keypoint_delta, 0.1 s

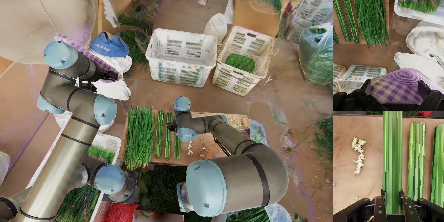R 80 969 443, 0 100 0, -100 0 5, 27. L -267 590 526, 4 86 50, -100 0 8, 88. Camera 1028, 1 85 52, 100 -1 0

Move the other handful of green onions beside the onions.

R493528500473501500526501497
